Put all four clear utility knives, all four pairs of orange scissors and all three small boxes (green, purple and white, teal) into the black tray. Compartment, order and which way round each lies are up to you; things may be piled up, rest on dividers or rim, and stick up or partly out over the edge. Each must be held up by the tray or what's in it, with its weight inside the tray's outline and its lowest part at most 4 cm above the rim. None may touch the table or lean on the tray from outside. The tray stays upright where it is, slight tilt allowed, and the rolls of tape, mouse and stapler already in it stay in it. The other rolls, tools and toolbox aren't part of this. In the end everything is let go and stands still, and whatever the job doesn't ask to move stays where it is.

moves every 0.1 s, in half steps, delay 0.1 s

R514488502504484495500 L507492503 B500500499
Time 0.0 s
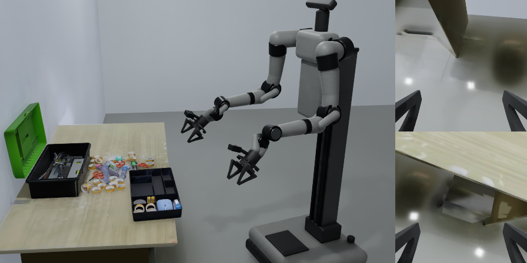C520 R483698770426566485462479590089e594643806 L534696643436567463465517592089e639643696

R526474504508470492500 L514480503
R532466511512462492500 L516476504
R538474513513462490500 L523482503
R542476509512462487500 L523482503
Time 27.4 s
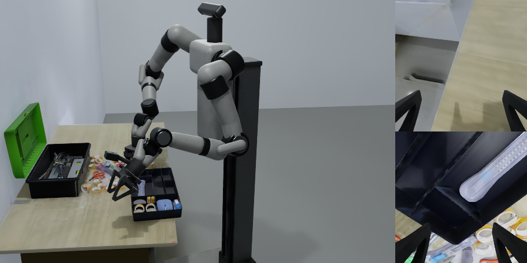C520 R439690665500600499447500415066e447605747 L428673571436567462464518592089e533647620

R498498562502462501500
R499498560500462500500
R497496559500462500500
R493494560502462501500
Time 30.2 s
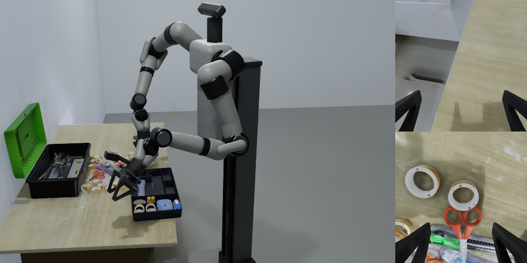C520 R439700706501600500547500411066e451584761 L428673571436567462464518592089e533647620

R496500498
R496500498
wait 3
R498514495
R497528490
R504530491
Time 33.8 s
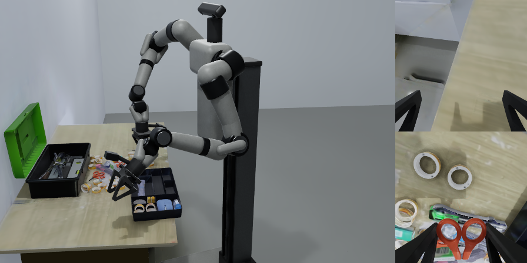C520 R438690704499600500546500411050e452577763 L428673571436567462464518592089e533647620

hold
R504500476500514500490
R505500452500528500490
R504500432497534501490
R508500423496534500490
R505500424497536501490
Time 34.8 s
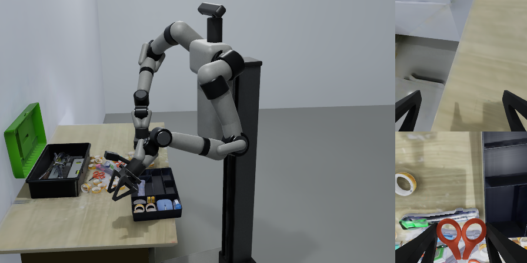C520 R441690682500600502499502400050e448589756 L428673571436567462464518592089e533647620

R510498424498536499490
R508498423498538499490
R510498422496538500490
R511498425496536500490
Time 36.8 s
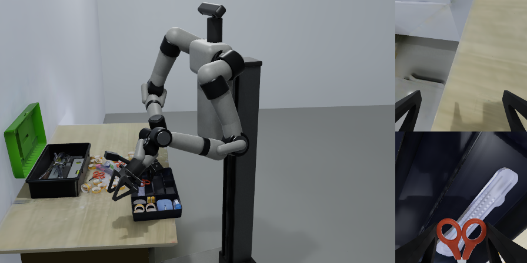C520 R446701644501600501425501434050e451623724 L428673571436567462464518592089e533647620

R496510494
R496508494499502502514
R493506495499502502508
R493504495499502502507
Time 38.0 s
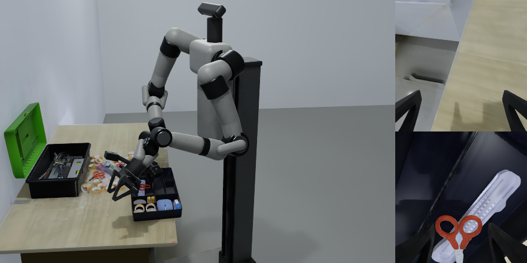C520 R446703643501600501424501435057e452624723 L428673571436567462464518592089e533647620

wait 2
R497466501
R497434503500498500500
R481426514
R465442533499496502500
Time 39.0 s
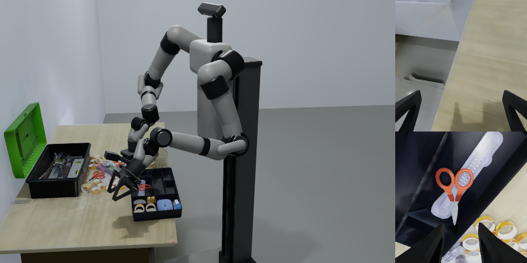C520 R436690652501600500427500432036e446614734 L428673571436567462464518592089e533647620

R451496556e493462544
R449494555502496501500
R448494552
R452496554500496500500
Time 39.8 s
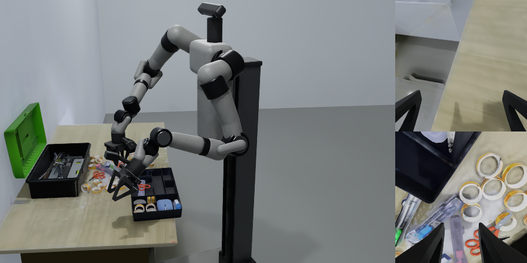C520 R417689669501600499430499429036e446604748 L428673571436567462464518592089e533647620

R450500559
R449498557502498501500
R449496555502498501500
R453498552502496501500
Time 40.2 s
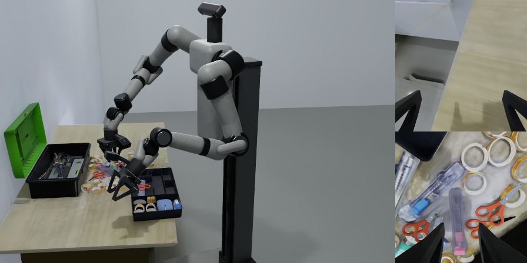C520 R408689679500600499432500427036e447600752 L428673571436567462464518592089e533647620

R468498536
R479510526
R486520518
R483524519
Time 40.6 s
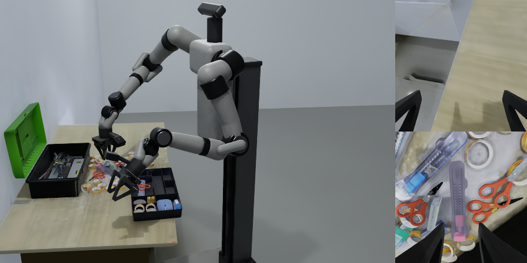C520 R400691687499600500432500426036e447599754 L428673571436567462464518592089e533647620

R493518512
R500516500
R502516496
R501516498
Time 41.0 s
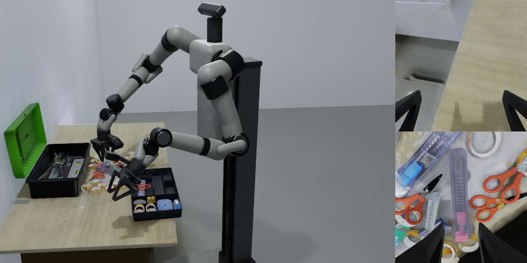C520 R399694689500600500432500427036e447600753 L428673571436567462464518592089e533647620

R502516501
R500512500
R500512500
R501512498
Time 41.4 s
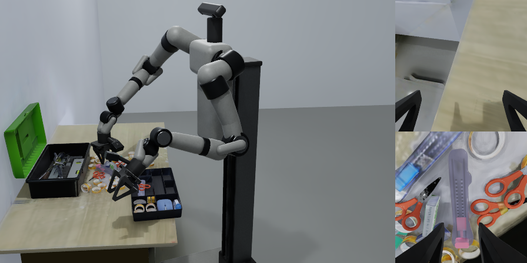C520 R399697689500600500432500427036e447602752 L428673571436567462464518592089e533647620

R500510500
R501504498
hold
hold
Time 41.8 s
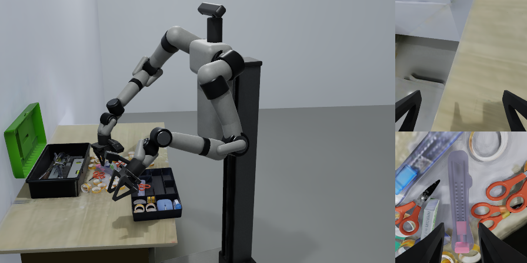C520 R400698689500600500432500427036e447603752 L428673571436567462464518592089e533647620

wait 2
R504516495500494500500
R511532494500492500500
R513538495
R510532497
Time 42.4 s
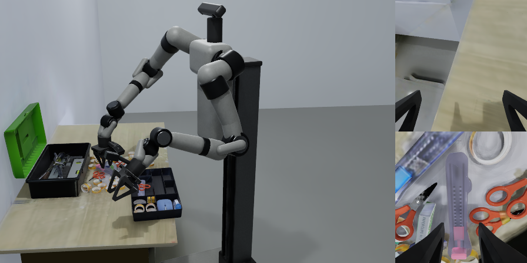C520 R400702688499600500434500425036e447604751 L428673571436567462464518592089e533647620

R504522500
R503516499
R500508500500498500464
R500504500500500500464
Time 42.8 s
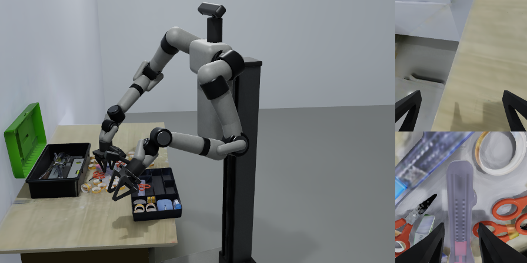C520 R401706688500600500435500424023e447607749 L428673571436567462464518592089e533647620

R500500500500500500478
R500500500500500500478
R500500500500500500478
R499472502
R501442503
R502410501
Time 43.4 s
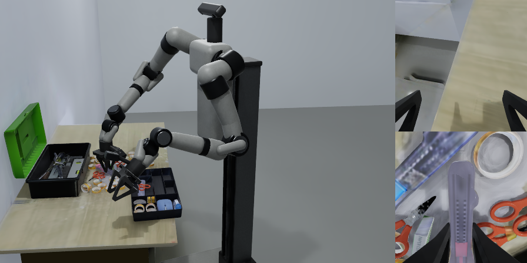C520 R402702686500600498436499423022e447604751 L428673571436567462464518592089e533647620

R494394510
R496434509
R499476508
R507502509
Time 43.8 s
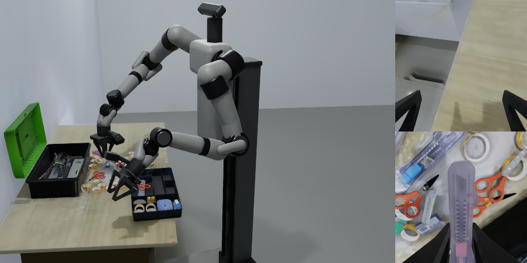C520 R399688686498600498436497423022e446597755 L428673571436567462464518592089e533647620

R510504508
R508504506
R508504506
R507502505
R503500503
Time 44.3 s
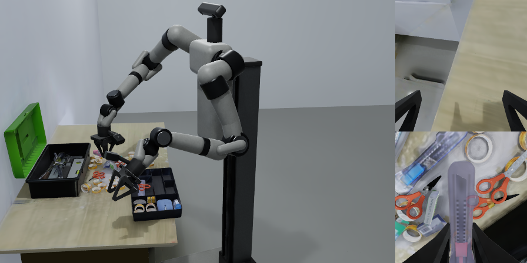C520 R400688686499600498436498423022e447597755 L428673571436567462464518592089e533647620

hold
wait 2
R517500481500508500490
R533500462500516500490
R546498441498516499490
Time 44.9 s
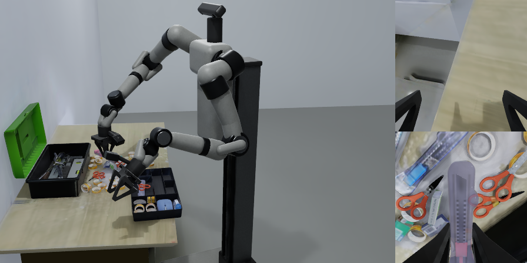C520 R402689687499600501431500427022e447597754 L428673571436567462464518592089e533647620

R548496431498516499490
R543496433499516502490
R543496433497516501490
R545496432496516500490
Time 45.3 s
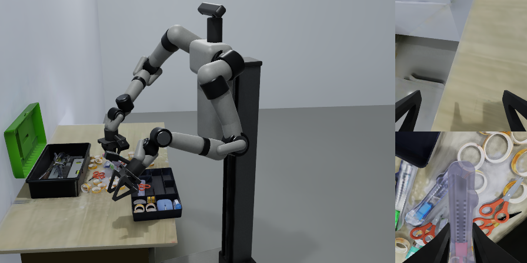C520 R412689675501600501421501439022e446603749 L428673571436567462464518592089e533647620

R544494434497516503490
R544494434497516503490
R545494432497516501490
R543494431497518501490
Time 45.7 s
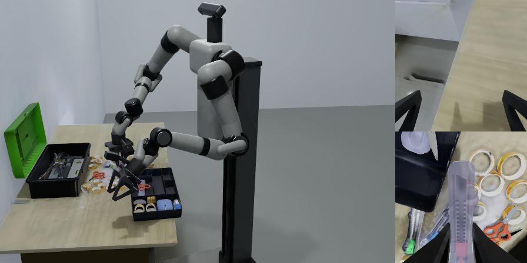C520 R420689666500600501414501449022e446609742 L428673571436567462464518592089e533647620

R542494431497518501490
R539496436497518501490
R541496437497518501490
R542496435497518501490
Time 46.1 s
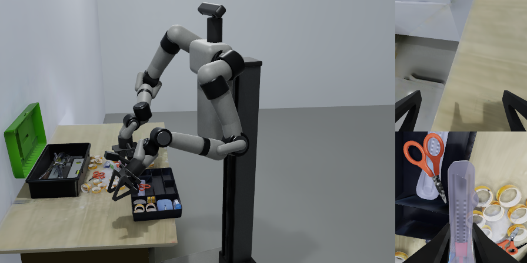C520 R429689654501600501408501461022e446615731 L428673571436567462464518592089e533647620

R543496433497518501490
R538504438497516503490
R535510445497514501490
R524510462499510502490
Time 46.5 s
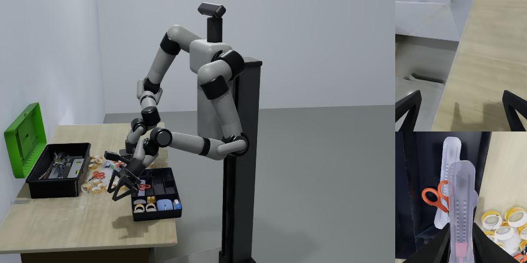C520 R438690644502600501404502473022e447620719 L428673571436567462464518592089e533647620

R508514475498508506490
R498520484498508506490
R499526493499508502490
R493518491498506504490
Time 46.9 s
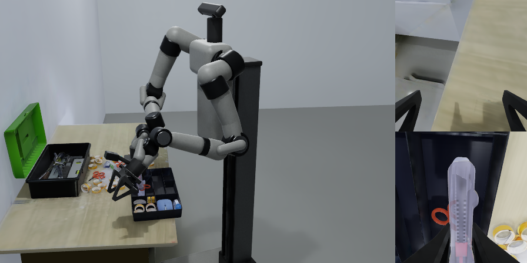C520 R442695641502600501402502479022e451624714 L428673571436567462464518592089e533647620

R492508488
R493506491
R490508492
R490512494
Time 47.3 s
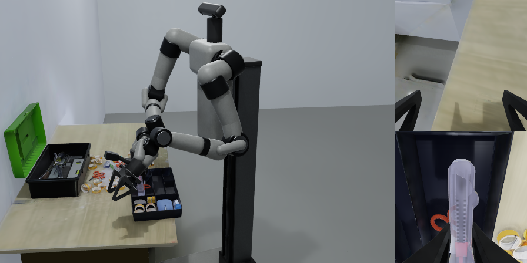C520 R442698641502600501402502482022e453627713 L428673571436567462464518592089e533647620

R492510492
R490504492498500504514
R489502491498500504508
R489500491498498506507
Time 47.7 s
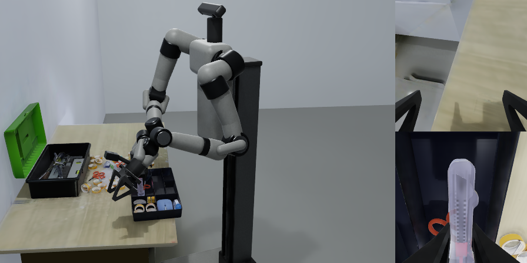C520 R442700641502600502402503482026e454628713 L428673571436567462464518592089e533647620

R490498492
R492498492
R492496492
R492496492
R492496492
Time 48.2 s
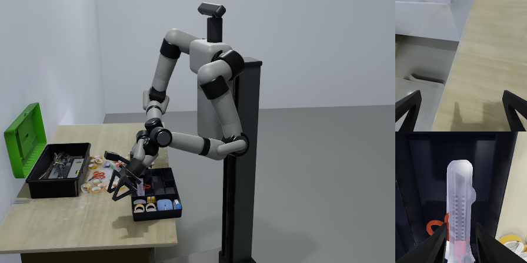C520 R441700641501600501402502482030e454628713 L428673571436567462464518592089e533647620

R496498494
R497498497
hold
hold
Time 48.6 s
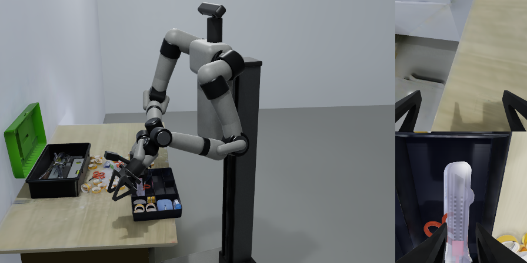C520 R441700640500600501402500481030e454627713 L428673571436567462464518592089e533647620

R498472506
R496444509
R493440527
R485460552501500498500
R489490575503500497506
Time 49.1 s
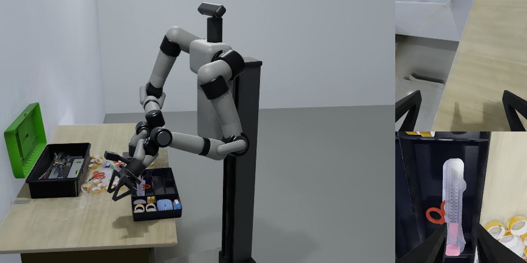C520 R438689642498600498402497480030e450623717 L428673570436567462464518592089e533647620

R493502579504500495506
R491502574
R490502572501498498500
R492502572
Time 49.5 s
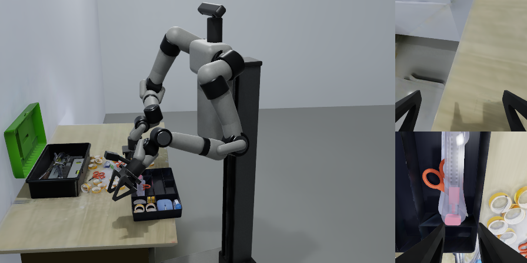C520 R437689656499600499402499479035e450620730 L428673570436567462464518592089e533647620

R491502574
R489502573
R490502572501498498500
R494502573
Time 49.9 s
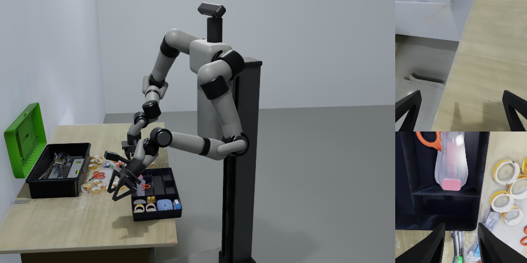C520 R434690669499600499403498478035e452618743 L428673571436567462464518592089e533647620

R494502573
R494502573
R494502571502498496500
R496504572
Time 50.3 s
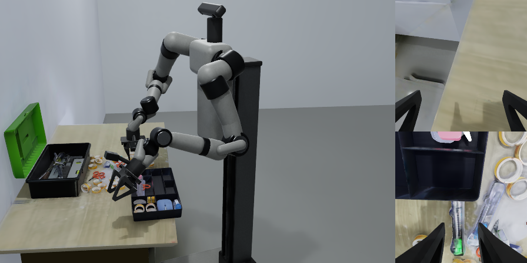C520 R431690682499600499403499477035e457613755 L428673571436567462464518592089e533647620

R496504568
R503504546e506468528
R506518528e499480513
R501524520500498500500
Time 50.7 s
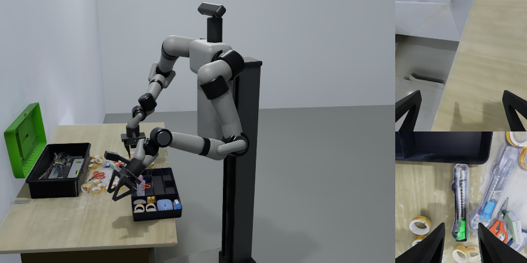C520 R430691691500600499403500477035e459609762 L428673571436567462464518592089e533647620

R498526521
R502518516
R504518510
R502514505
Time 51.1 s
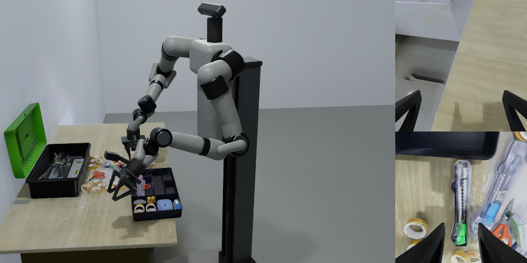C520 R430695694499600499403499476035e460609763 L428673571436567462464518592089e533647620

R501516503e494498493
R502516501e492498492
R501508498
R498504495
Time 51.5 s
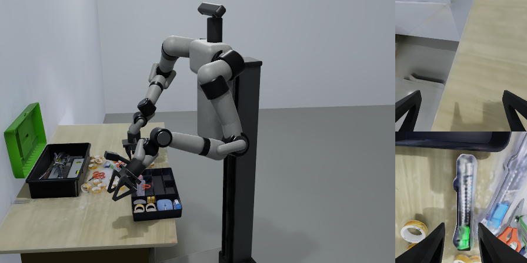C520 R430699695500600500403500476035e460609762 L428673571436567462464518592089e533647620

R499508497
R501508498
hold
hold
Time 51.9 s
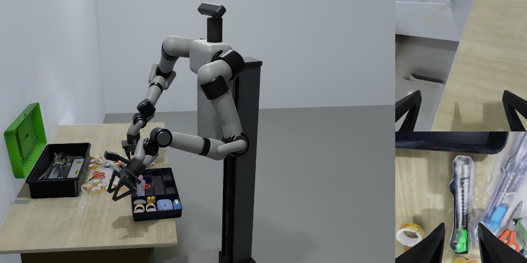C520 R430700695499600500403499476035e460611762 L428673571436567462464518592089e533647620

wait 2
R503514499
R502530496501502498500
R505534498
R502526496
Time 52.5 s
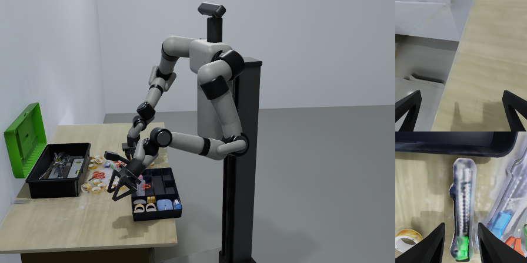C520 R431705694501600500403501477035e460613761 L428673571436567462464518592089e533647620

R499518497
R497514501
R498506499499500502465
R496500500499500502465
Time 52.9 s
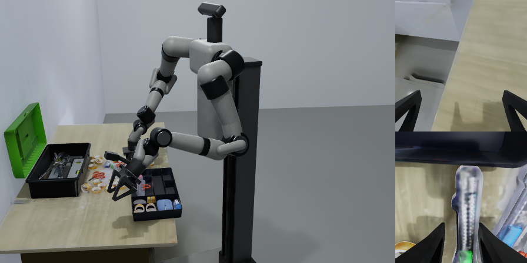C520 R431708694501600500403501477022e461615760 L428673571436567462464518592089e533647620

R496498500500500500478
R497498501500500500479
R497498501502500501479
R498470506
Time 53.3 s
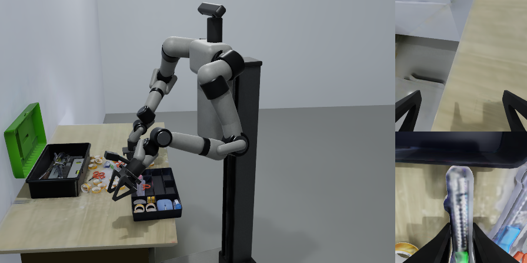C520 R430707694501600500403501477022e461614760 L428673571436567462464518592089e533647620

R497440512
R498410510
R497400514
R500436506
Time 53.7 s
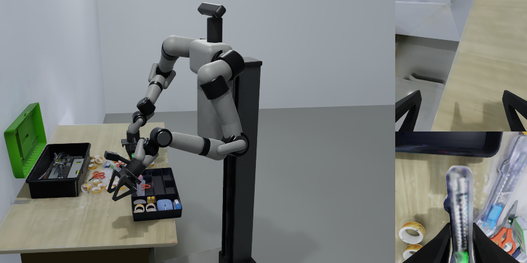C520 R429695694499600499403499476022e459609762 L428673571436567462464518592089e533647620

R502478505e490474503
R508502508e494488500
R504502506
R492496503
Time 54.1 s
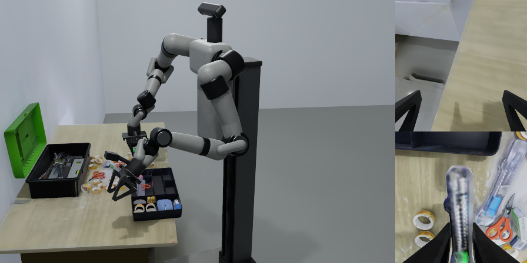C520 R431690694501600499403501475022e457603764 L428673571436567462464518592089e533647620

R496498505
hold
hold
hold
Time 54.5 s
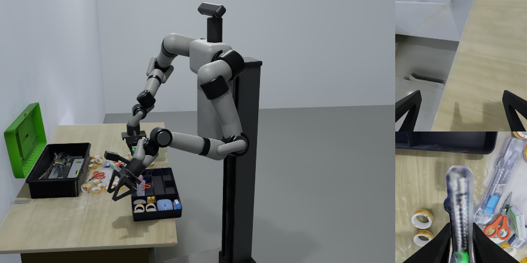C520 R430690694501600499403501476022e457603763 L428673571436567462464518592089e533647620

R516500483
R530500463500502500490
R542498439
R541496432496500500490
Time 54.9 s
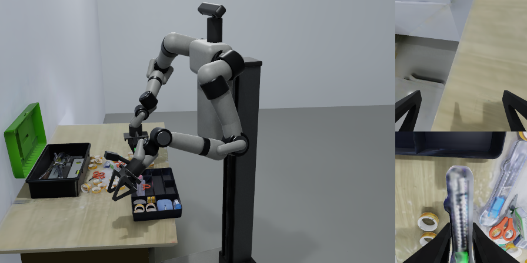C520 R435690690500600501402501478022e456606760 L428673571436567462464518592089e533647620

R539496436
R543498438498502499490
R544496436
R543496433e483528441
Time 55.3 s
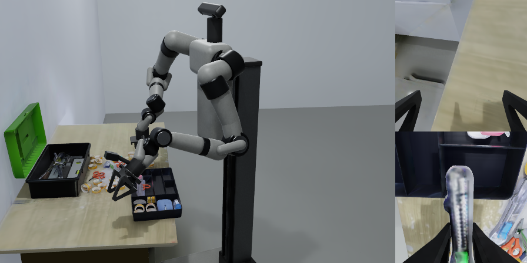C520 R443690681500600501402501479022e455612752 L428673571436567462464518592089e533647620

R540496434497500501490
R539494436
R544496434496500498490
R546492435
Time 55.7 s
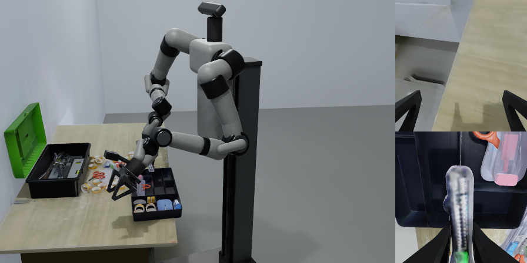C520 R449691669499600500402499480022e453617741 L427673570435566462464518592089e533645620

R549502444499502497490 L500496504
R538510455e483504446 L499496502e500498500
R526512469e483510463 L498504499e498512499
R502518479 L498512499
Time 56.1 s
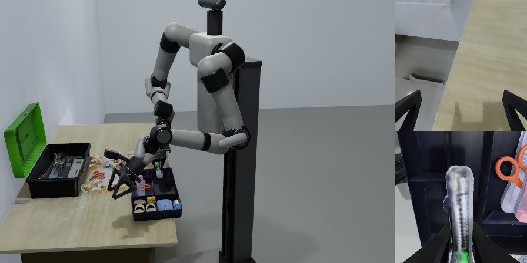C520 R459693661502600501402502481022e454618732 L428672571435567462465518592089e534640621

R496524488 L501512498
R503526493 L501506498
R504522491
R507518488
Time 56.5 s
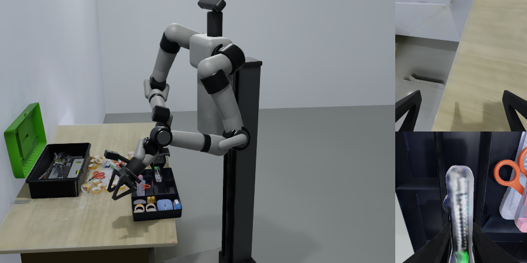C520 R458697660501600502402501482022e453619729 L428672571436566462465518592089e534641621

R506516492
R504516491
R504516491e494500493
R504516491e494498493
